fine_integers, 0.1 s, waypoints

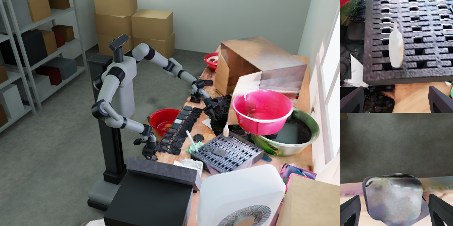R 267 -217 19, -1 0 -100, 6 100 0, 62. L 591 120 172, 66 -40 -64, -51 -86 0, 59. Camera 829 -1456 1272, -28 78 -56, 94 34 0
26732,-21697,1943,-1002,-31324,-40,6198,59149,12015,17210,25587,-7048,12009,5909

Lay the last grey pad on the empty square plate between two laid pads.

26745,-21727,2010,-974,-31336,12,4356,59225,11962,17219,25593,-7132,11858,5970
